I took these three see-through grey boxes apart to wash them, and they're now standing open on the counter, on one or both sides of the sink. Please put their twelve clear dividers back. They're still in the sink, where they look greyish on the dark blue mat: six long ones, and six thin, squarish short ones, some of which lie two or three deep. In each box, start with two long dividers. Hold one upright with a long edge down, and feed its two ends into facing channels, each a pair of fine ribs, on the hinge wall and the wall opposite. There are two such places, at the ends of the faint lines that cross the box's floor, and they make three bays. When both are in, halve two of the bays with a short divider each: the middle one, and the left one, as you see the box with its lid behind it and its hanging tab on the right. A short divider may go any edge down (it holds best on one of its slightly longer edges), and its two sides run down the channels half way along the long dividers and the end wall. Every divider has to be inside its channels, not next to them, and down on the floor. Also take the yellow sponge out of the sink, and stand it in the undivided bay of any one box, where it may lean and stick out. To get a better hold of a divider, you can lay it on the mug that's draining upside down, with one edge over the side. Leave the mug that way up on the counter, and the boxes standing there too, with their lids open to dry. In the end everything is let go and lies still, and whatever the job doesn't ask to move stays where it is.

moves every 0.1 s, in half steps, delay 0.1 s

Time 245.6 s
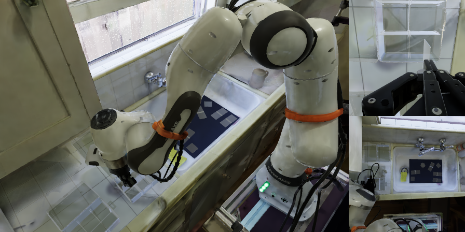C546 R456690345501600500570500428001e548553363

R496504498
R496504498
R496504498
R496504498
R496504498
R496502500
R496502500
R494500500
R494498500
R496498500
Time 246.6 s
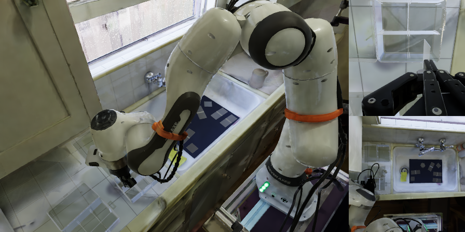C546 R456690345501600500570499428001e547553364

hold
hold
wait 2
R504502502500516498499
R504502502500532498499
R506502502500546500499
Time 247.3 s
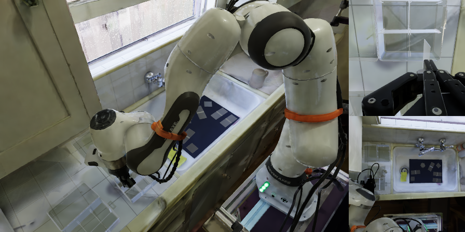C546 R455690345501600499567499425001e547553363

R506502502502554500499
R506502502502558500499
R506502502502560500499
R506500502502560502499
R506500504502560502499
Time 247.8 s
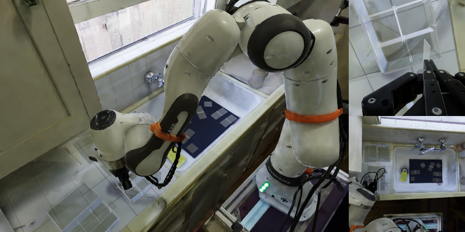C546 R456691345502600499539499408001e547553362

R506498504502560502499
R508498504502560502499
R510498504502558502499
R510498504502554502499
R512498502502540502499
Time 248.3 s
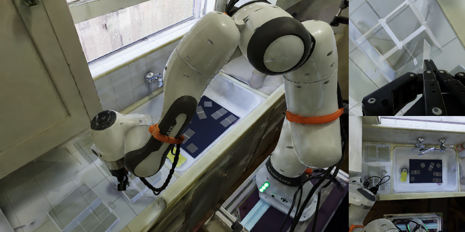C546 R456692346502600499506499400001e546553361

R512498502502526502499
R512500502500514502499
R512502502500510502499
R512506504500508500499
R514510504502506500499
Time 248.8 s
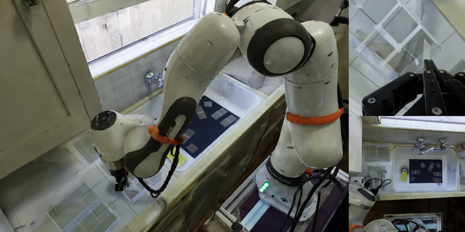C546 R456692346501600499498499400001e546554360

R512514502502506500499
R512516502502506502499
R510520502502506502499
R510522502
R510524504
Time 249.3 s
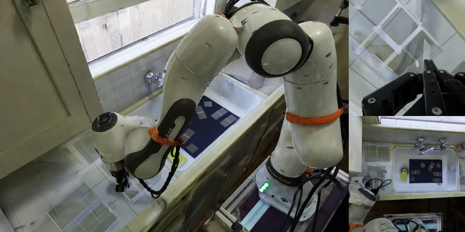C546 R456695346502600499497499400001e545554360

R510526504
R510526504
R510526504
R508526506
R508526506
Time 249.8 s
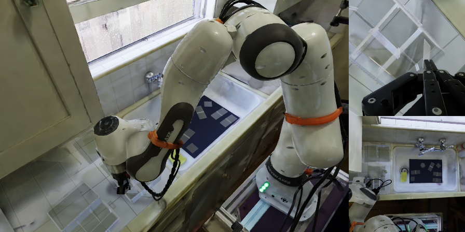C546 R456699345502600498497498400001e543556360

R510520508
R512514510
R514508514
R516504516
R520504516
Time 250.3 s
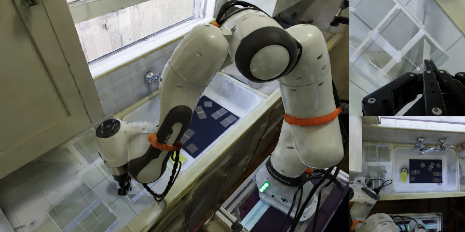C546 R457701346502600498497498400001e542557360

R522502518
R522500516
R522498516
R520496514
R518494514
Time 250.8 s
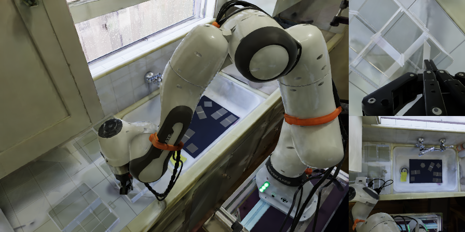C546 R458702347502600499496499400001e542557361

R514492510
R512492508
R506488502
R500486496
R496478494
R494470492
R498458496
R504450500
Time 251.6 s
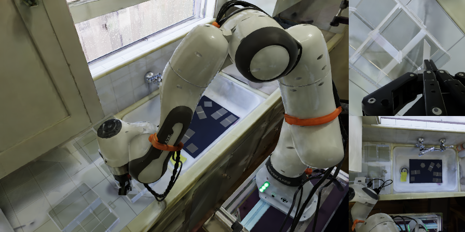C546 R456701346500600498497498400001e542557360

R510442502
R514438504
R514446504502494496499
R514456506502484496499
R512470510500468496499
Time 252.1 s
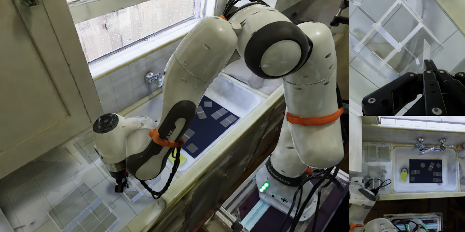C546 R455693345500600500500500400001e545554360

R510482514500456496499
R508488516500450496499
R506490518502446498499
R502492518502444498499
R500494518502442498499
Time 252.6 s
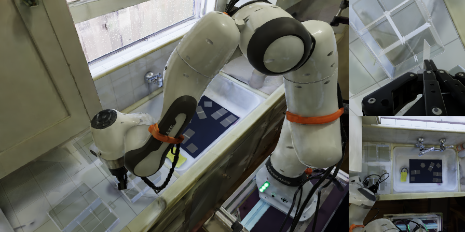C546 R454691346500600499529499404001e546553361

R500496518502442498499
R498498518502442496499
R496500518502444496499
R494502516502444498499
R496504514502456498499
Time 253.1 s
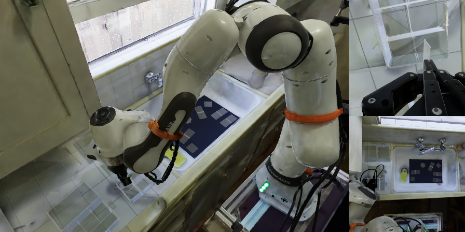C546 R453691348500600499557499418001e546554363

R498506512502466498499
R502508510502480498499
R502510508502488498499
R502506508502494498499
R502504508
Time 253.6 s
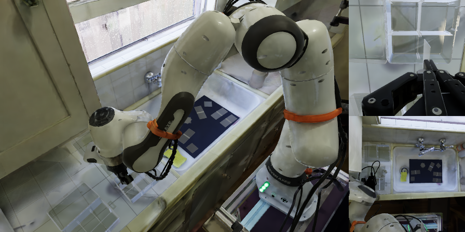C546 R453692349500600499570499428001e545555364

R502500508
R502500508
R502498508
R502498508
R502500508
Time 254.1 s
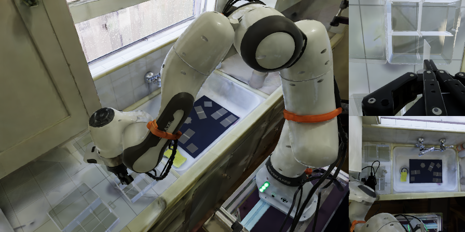C546 R453692349500600500571500429001e545555365

R502500506
hold
hold
hold
hold
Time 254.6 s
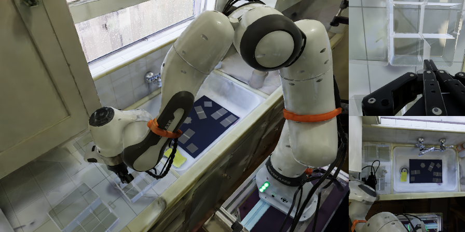C546 R453692350501600500571499430001e545555365

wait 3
R502496498
R502490498
R504488492
R508486486
R510486488
R512486486
R514486486
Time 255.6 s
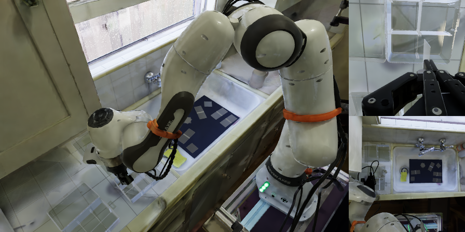C546 R453692348501600500572499430001e545555365

R518486484
R520486482
R520486486
R520488490
R520488494
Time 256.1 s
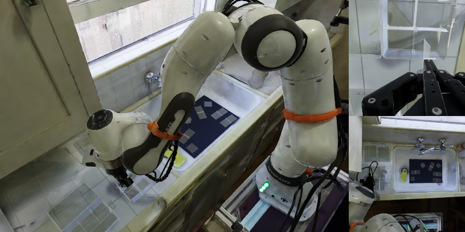C546 R453692345501600499572499431001e545555365

R520488496
R520488498
R520488498
R518488498
R512490498
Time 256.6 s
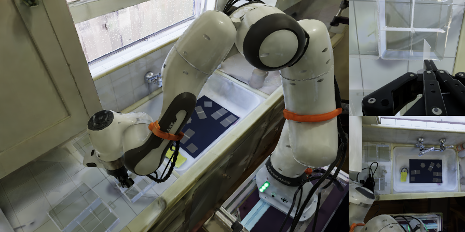C546 R455691345501600500571499430001e546554364

R506494500
hold
hold
R496504502
R494506500
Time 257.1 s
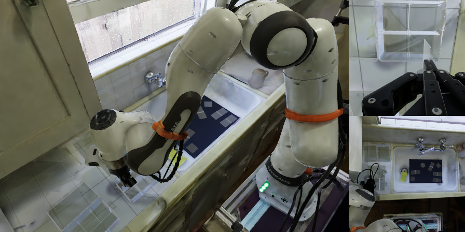C546 R456690345501600501570500429001e548553363

R494504498
R494504496
R494504496
R494504496
R496504498
R496504498
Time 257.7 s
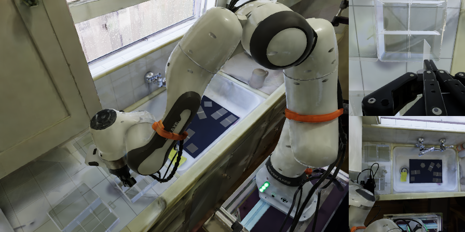C546 R456689345501600501570500429001e548553363

R496504498
R498504500
hold
hold
hold
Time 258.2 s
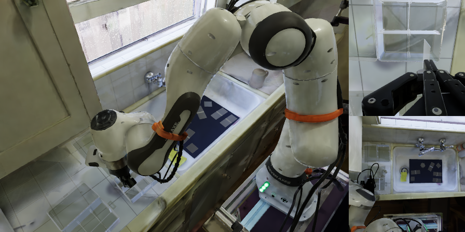C546 R456690345501600500571500429001e547553363

R496498502
R496498502
R498500502500516498499
R500502502500532498499
R502504502500546498499
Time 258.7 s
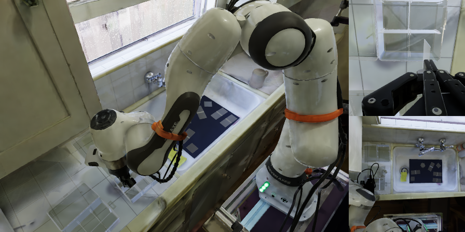C546 R455690345501600500569499428001e547553363

R504504500502554498499
R504504498502558500499
R504502496502560500499
R506502498502560500499
R508502498502562500499
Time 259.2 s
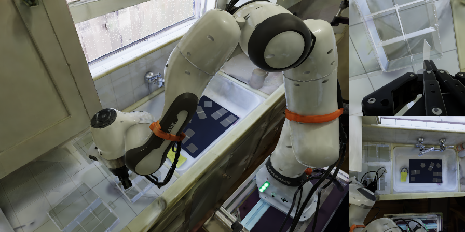C546 R455691346501600499541498409001e547553362

R510502500504562500499
R510500500504562500499
R512500498502560500499
R514500498502556500499
R514500500502542500499
